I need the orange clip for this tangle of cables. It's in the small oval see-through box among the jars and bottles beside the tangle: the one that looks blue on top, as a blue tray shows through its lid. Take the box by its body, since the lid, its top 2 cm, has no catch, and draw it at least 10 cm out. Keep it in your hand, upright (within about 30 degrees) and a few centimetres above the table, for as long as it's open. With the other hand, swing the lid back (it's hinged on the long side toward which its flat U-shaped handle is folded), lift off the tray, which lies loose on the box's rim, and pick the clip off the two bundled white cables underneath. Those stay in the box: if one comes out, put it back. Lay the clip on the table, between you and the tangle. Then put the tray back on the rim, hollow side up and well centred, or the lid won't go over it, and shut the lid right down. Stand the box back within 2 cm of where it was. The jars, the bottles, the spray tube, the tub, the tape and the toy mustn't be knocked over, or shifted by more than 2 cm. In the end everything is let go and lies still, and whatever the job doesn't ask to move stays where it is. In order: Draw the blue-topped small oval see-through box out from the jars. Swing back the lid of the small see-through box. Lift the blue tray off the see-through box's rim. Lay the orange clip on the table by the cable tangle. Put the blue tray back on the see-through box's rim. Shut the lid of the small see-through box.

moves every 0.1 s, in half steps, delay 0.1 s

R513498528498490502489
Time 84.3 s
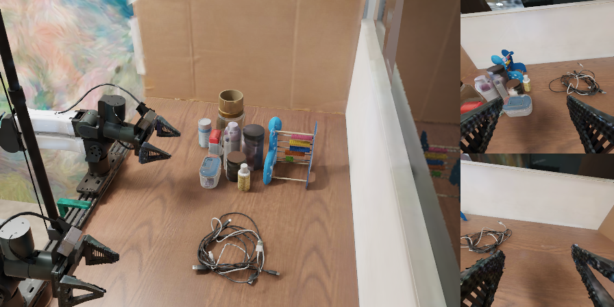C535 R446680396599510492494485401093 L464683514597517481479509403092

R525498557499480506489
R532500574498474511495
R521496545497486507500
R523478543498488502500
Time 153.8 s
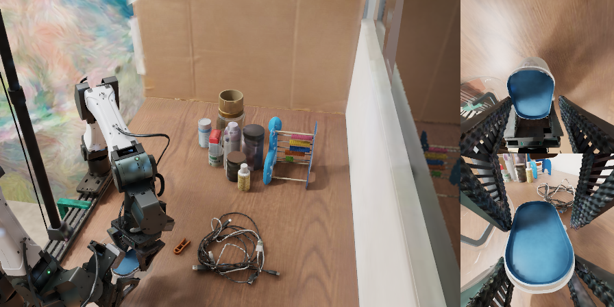C535 R445713423555545570578502438056 L449703426487598485577500436067

L513436504485500492500
L514442502485500492500
L514454496487500494500
L514468496489500496500
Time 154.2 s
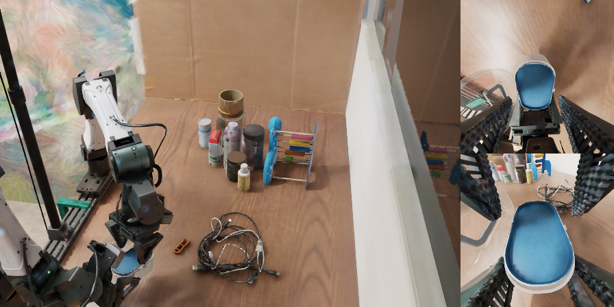C535 R445713423555545570578502438056 L448699427488598482577498436067

L514476496491500495500
L514476496491500495500
L515474494491500495500
L515474494491500495500
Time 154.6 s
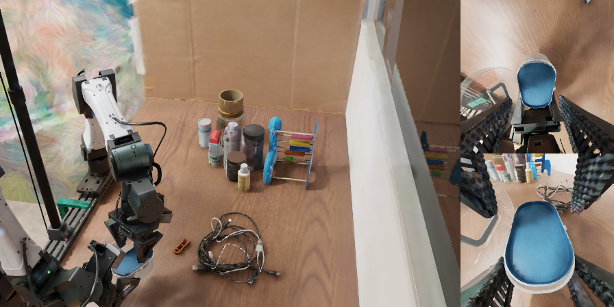C535 R445713423555545570578502437056 L448698427488598482577497436067

L513478494493500495500
L507484493493502497500
L505488493
L503492493
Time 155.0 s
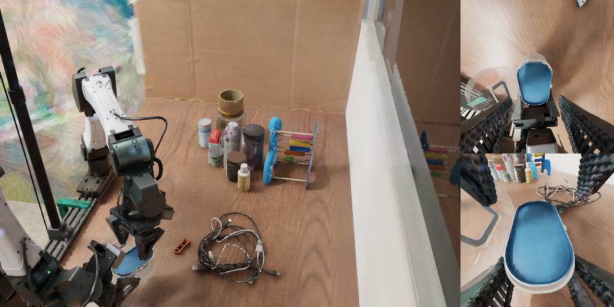C535 R445713423555545570578502437056 L449696427489597480577495436067

L503494493
L503494495
L501498496
hold
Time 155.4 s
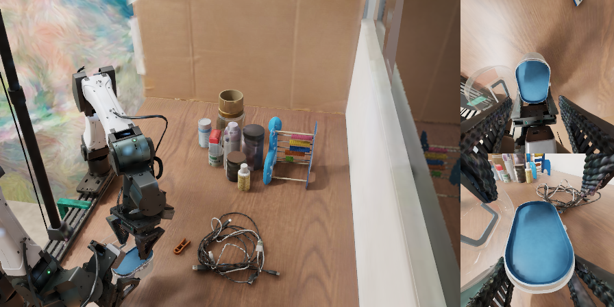C535 R445713423555545570578502437056 L449695427489597479576494436067

hold
hold
L490474514506498501479
L481450531511498504479
L462450544511498502489
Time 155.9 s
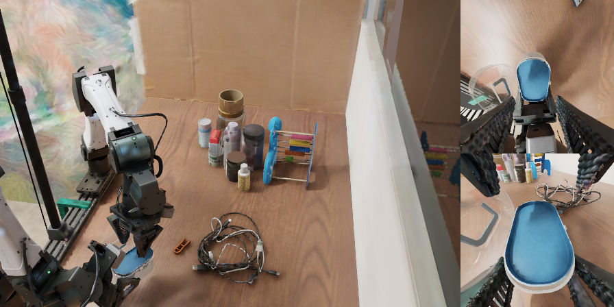C535 R445713423555545570578502437056 L449693428488597480576496435053

L449464549
L449484547
L448526543511498504500
L457556533513498504500
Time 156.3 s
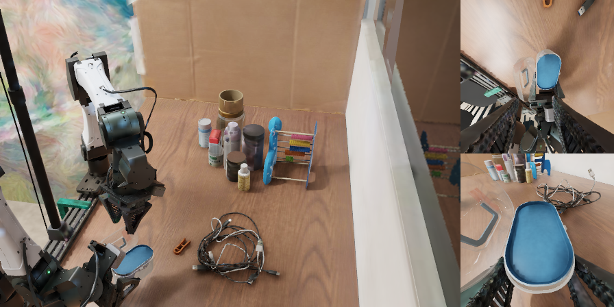C535 R445713423555545570578501437056 L443684435489597479576495436047

L462568528513498506500
L469552523511498504500
L480540515509498503500
L485538510506498501500
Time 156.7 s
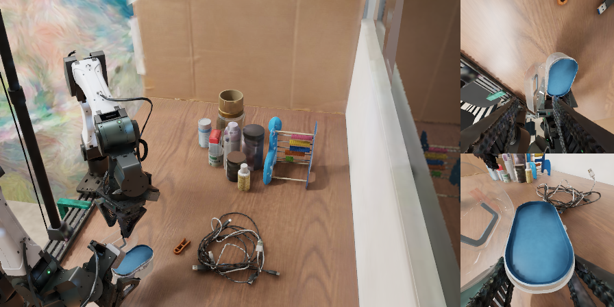C535 R445713423555545570578501437056 L440690437487597481577497436047

L485542510509500503500
L484542513511500502500
L486542512511500502500
L486544512511500502500
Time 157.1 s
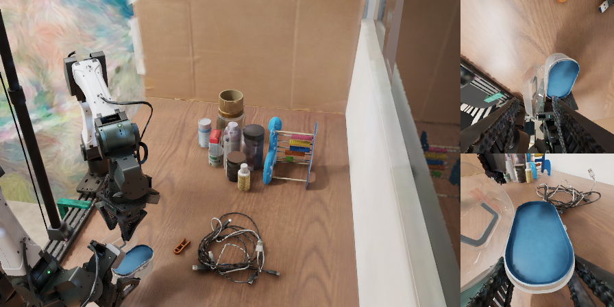C535 R445713423555545570578501437056 L440693437488597480577496436047

L484546513511500502500
L484546513511498504500
L484540515511498504500
L484536515511500504500
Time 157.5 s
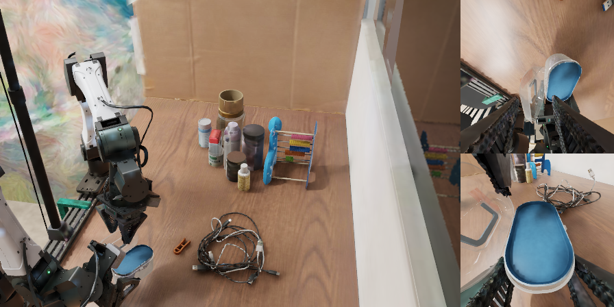C535 R445713423555545570578501437056 L440695436488597479577496436047

L486534514513500504500
L486532514513500504500
L486532512511498502500
L486532512511500502500
L488530512511500502500
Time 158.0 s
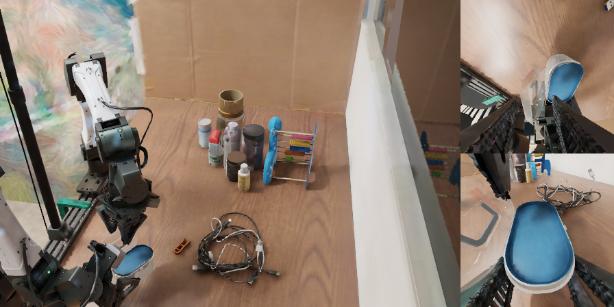C535 R445713423555545570578501437056 L439696437488597480577497436047

L493522507509498503500
L499518506506498501500
L499514506
L501508504
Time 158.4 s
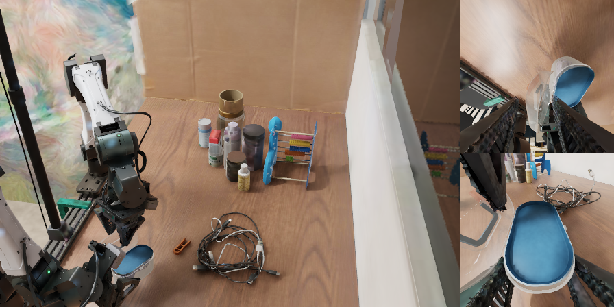C535 R445713423555545570578501437056 L438698438487598483577499436047

hold
hold
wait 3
L514494488
L530486475
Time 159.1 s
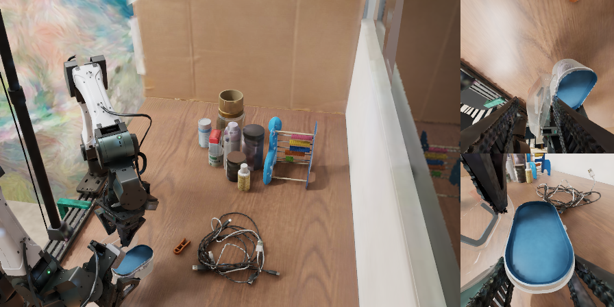C535 R445713423555545570578501437056 L438699438487598484577500436047

L543466465
L545444463493502497500
L553442463491502495500
L558448458491502495500
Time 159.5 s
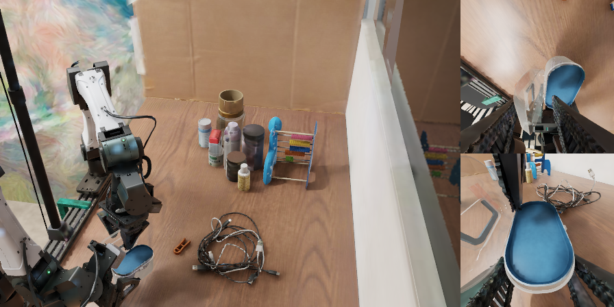C535 R445713423555545570578501437056 L441696434486598487577503436047

L562468458493502497500
L564480455493500497500
L559496460491500495500
L550502468491502493500
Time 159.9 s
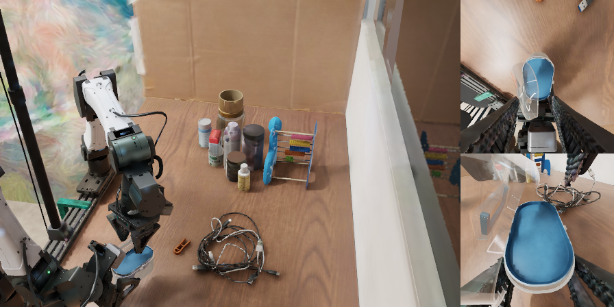C535 R445713423555546570578501437056 L449693427486598485577501436047

L541504475491502493500
L537504478491502491500
L533504481491500491500
L530504485493500491500
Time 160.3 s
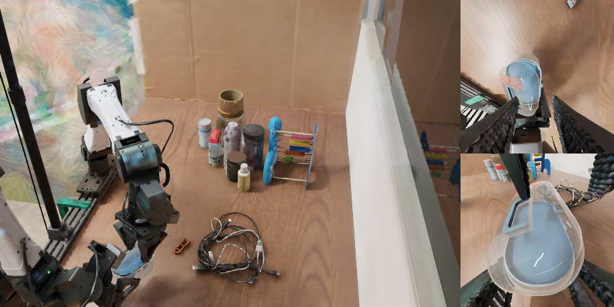C535 R445713423555546570578501437056 L453696424488598483577499436047

L527506492493500493500
L522506499
L515512506
L513516506
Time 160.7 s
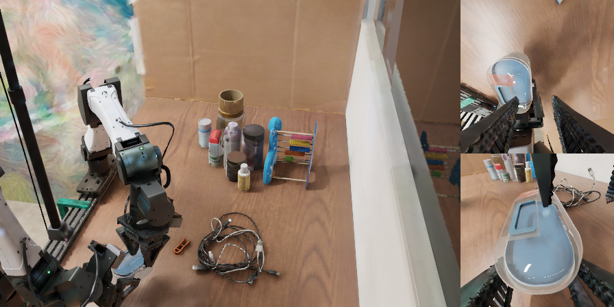C535 R445713423555546570578501437056 L455697421491598480577494436047

L515514506
L513508506
L513506508
L513506508
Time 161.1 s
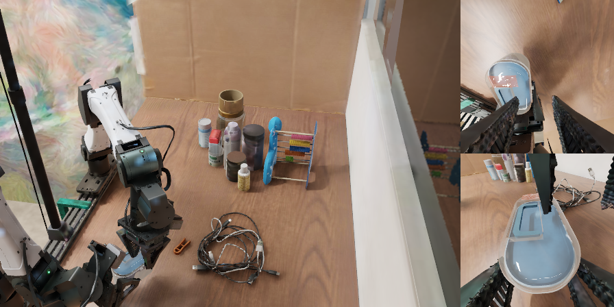C535 R445713423555546570578502437056 L455698421491597480577494436047

L513506508
L513504506
L513504506
L509504505
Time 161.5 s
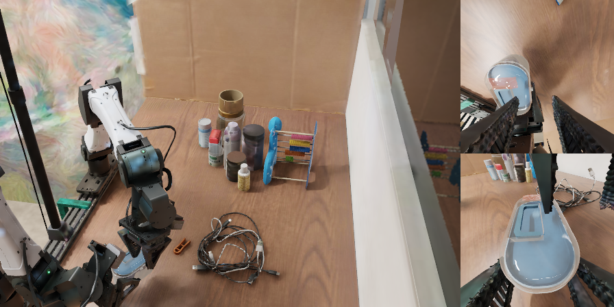C535 R445713423555546570578502437056 L456698421491597479577493436047

L505502503
hold
hold
R500498500502500500506 L500474502
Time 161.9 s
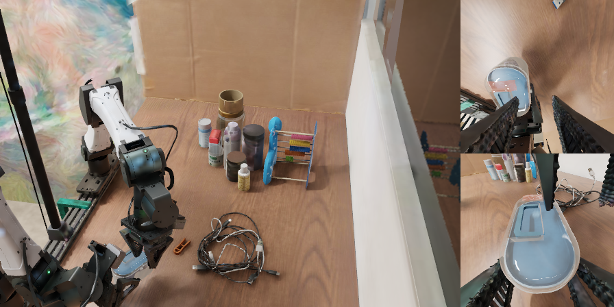C535 R445713423555546570578502437056 L457698422491597479577493436047

L499444504
L498428525500500498529
L498420537491500495529
R501502496 L492418554491500495515
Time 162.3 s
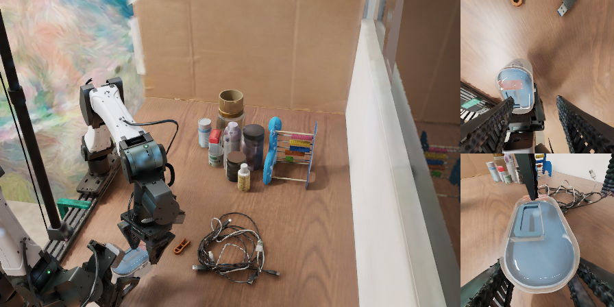C535 R445713424555545571578502438056 L456696425489598484577498436068

R513502518498498500500 L487408569489500494500
R523502541498494500500 L483408574489500494500
R525508559499492508500 L480418578489502496500
R518514540500498514500 L482436555491502495500
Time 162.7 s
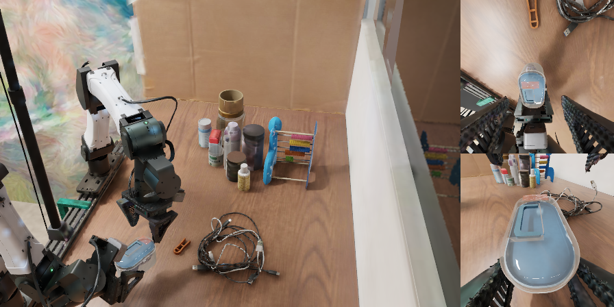C535 R447711428554542573581497442056 L455688437491598483577497437075

R526512536500500512500 L482442555491502497500
R532510546497500509500 L479444562491502497500
R535508557497496507500 L478440578491502497500
R528510538497500509500 L482440555489502498500
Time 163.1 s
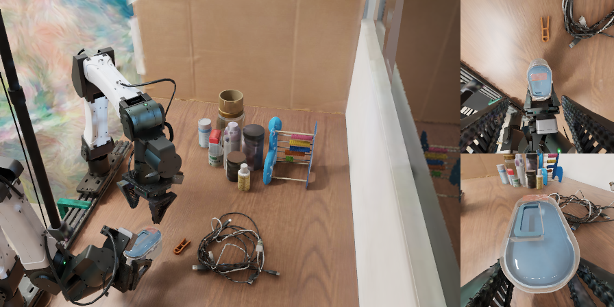C535 R451711436548543576585499447056 L454684447491598483578497437075

R530510538497502509500 L482444555489504498500
R532510548497498507500 L482456564491504497500
R538508559497496505500 L481458582494504499500
R531508540 L483456557489504498500
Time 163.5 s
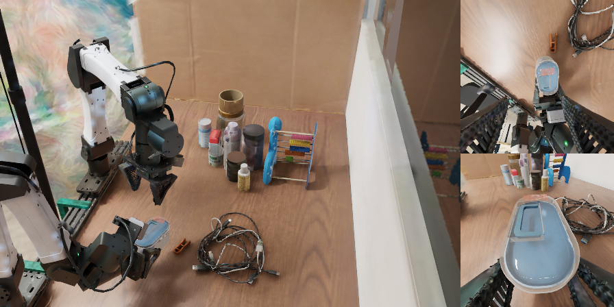C535 R455711445544543579587501451056 L453681459491598484578497438075

R531508542497500505500 L484458555489504496500
R532508548497498505500 L482464564489506498500
R538508561496494503500 L480466580492504499500
R527510544 L482466555489506498500
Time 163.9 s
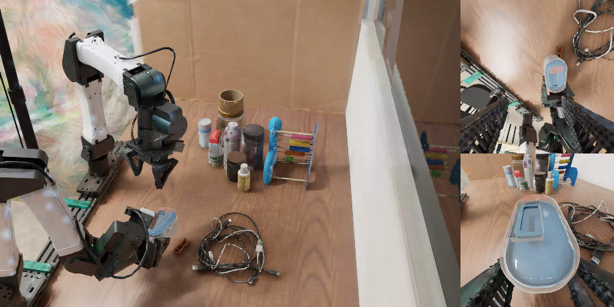C535 R459711453540543581590500456056 L453678471491598484578497438075

R527512544495498505500 L482468553489506496500
R528514550495496505500 L481470562489506498500
R534512561495494505500 L482470578491506497500
R525514545495496505500 L484470553491508495500
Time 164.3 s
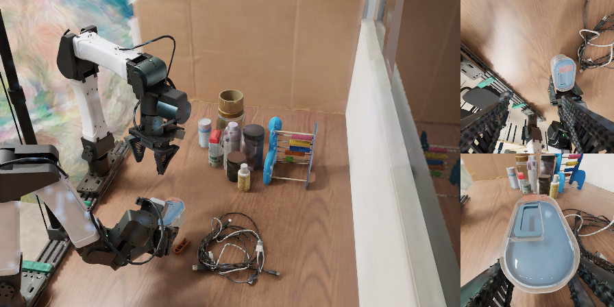C535 R464710461535543583592500461056 L452676483491598483579497439075

R523514545495498505500 L484472551491508495500
R525516553494496503500 L483474559491508495500
R529516566496494503500 L484474575491506495500
R522516547497496505500 L486474551491508493500
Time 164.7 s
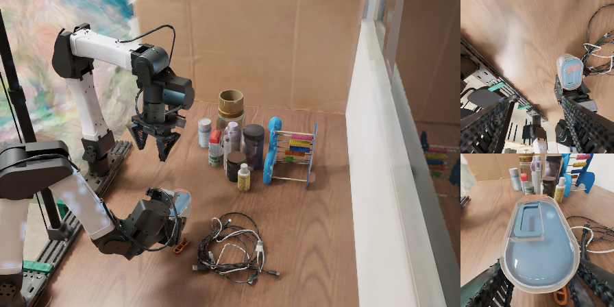C535 R468710470531543585594500466056 L452675495490598483579497439075

R522518551495496505500 L487478520491510493500
R526518565495494505500 L488482498491510495500
R525516567496494503500 L485482494493506497500
R523518569498496502500 L485482494493502497500
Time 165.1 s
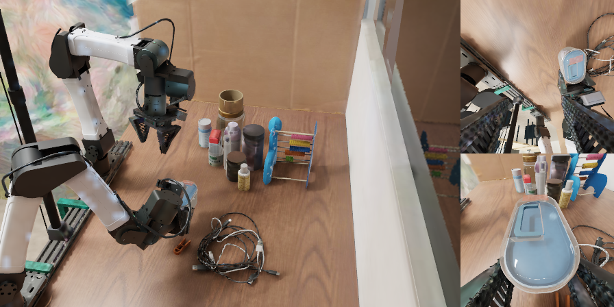C535 R472710479526543586596500471056 L452674500491598482577496437075

R524522573497496505500 L487482494493500497500
R520522562497498505500 L487482494493500497500
R519520568496496503500 L491484493493500497500
R520522574496496503500 L495488495495500497500
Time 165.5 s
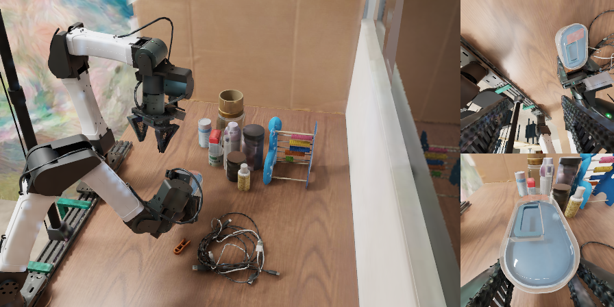C535 R475711490521542588597500476056 L450673500491598481577495436075

R519522566 L499492496
R515526569497496505500 L500496498
R520528574497496505500 L502496498
R518526564
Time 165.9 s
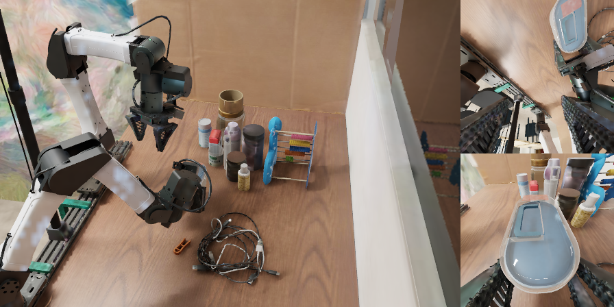C535 R479711501517541590598500481056 L450672499491597479577493437075

R514528563496498503500
R516532564498500502500
R523538569
R519546566499504504500
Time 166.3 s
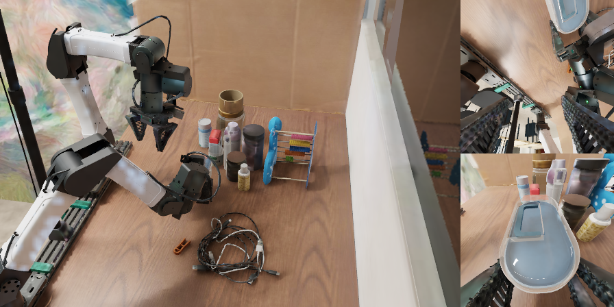C535 R482713511514539591599500485056 L450672499491597479577493437075

R513540544497504505500
R512538539497506505500
R514534536496506503500
R514534538496506503500
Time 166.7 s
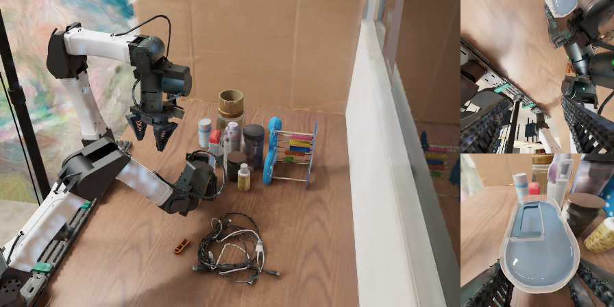C535 R485716518513538592599500486056 L450672499492597479577493437075

R507534531497506505500
R504536526495506505500
R505536521495506505500
R505534521494506503500
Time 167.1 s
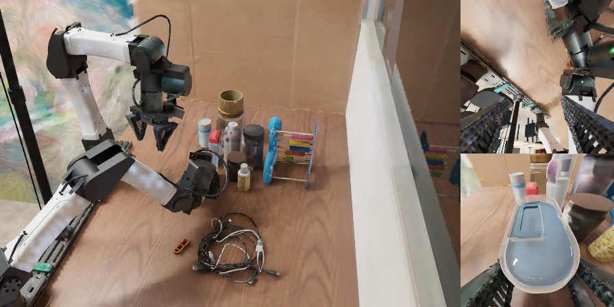C535 R486718522513537592599500485056 L450672499492597479577493437075

R505536519494506503500
R503538520494506503500
R503538520494506503500
R503536518494504503500
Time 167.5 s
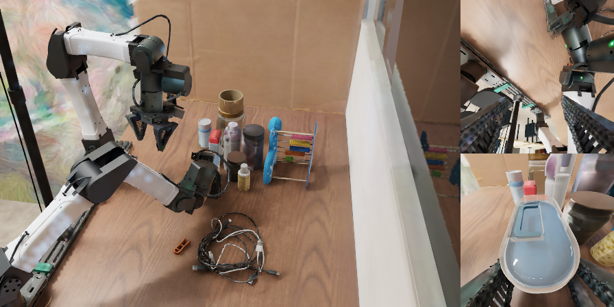C535 R487719523514537592599500485056 L450672499492597479577493437075

R500530514494504503500
R500526510494504503500
R498524511494504503500
R498524511494504503500
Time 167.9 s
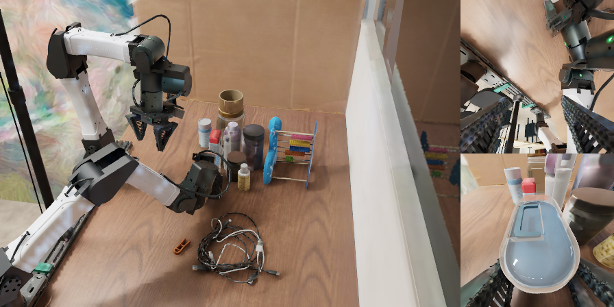C535 R488721524514537592599500485056 L450672499492597479577493437075

R498524511494504503500
R497522507494504503500
R499516504
R502506502
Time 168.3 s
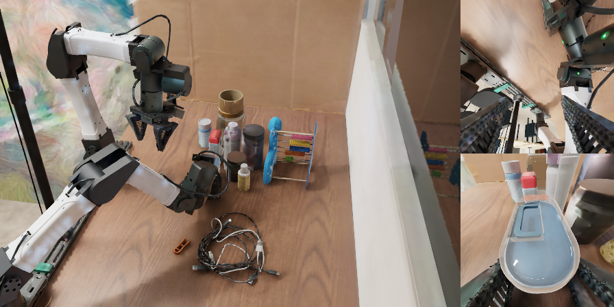C535 R487723525514539591599501484056 L450672499492597479577493437075

hold
hold
hold
hold
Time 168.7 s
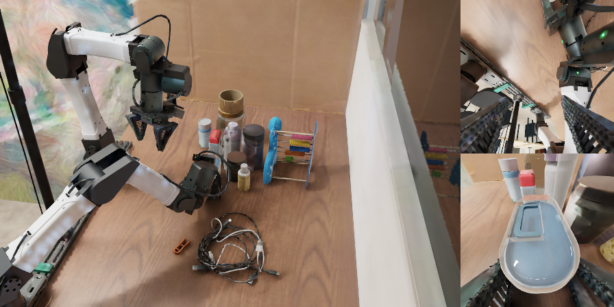C535 R488724525515540590599501483056 L450672499492597479577493437075

hold
R500500500500500500528
R500500500500500500528
R498502498500500500515
R498504498
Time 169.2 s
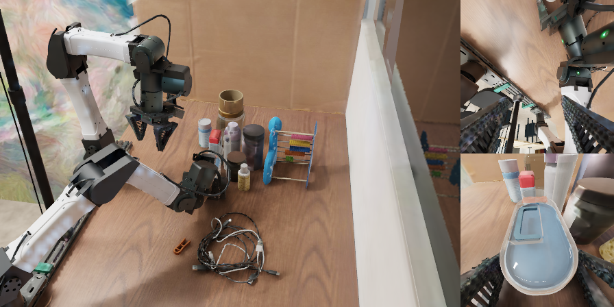C535 R488723526515540591599501483083 L450672499492597479577493437076

R498504498
R498504498
R499500480496500501500
R502496463494500501500
R497490446490500502500
R494474436490498500500
R494462426490500502500
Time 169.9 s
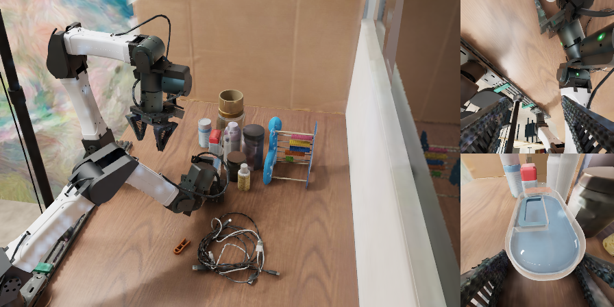C535 R486725523514543589599502484083 L450672499492597479577493437076

R496450424492500499500
R493432428
R492414434501498492500
R495422456505496491500
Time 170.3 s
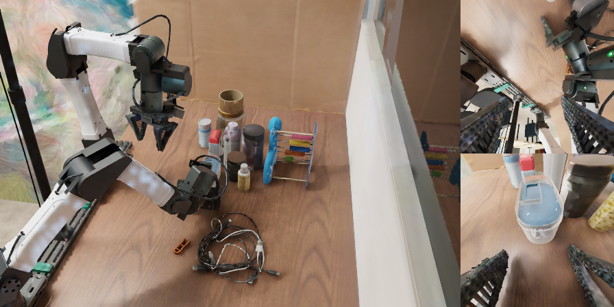C535 R484723512513550586598505482083 L450672499492597479577493437076

R500438474507496491500
R499462484505496493500
R496474485
R500472486503498495500
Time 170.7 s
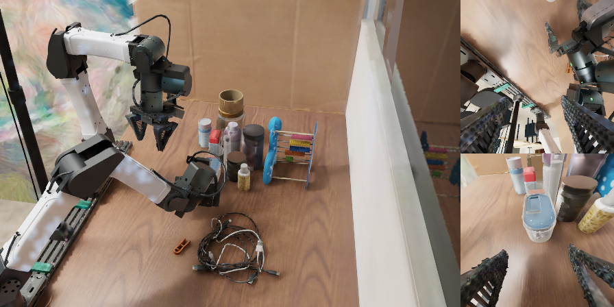C535 R483717509513549586598504483083 L450672499492597479577493437076

R502470486503498495500
R504470489503498493500
R503474493503500495500
R500486498
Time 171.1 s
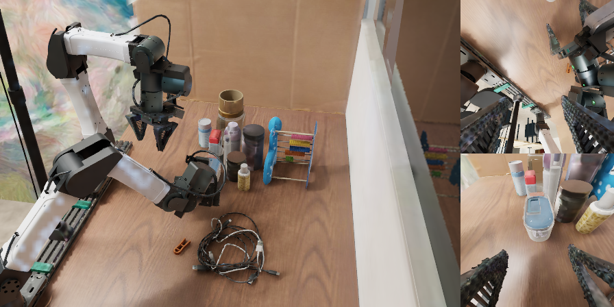C535 R484715508514548587599502483083 L450672499492597479577493437076

hold
R500504500
R500504500
R500504500
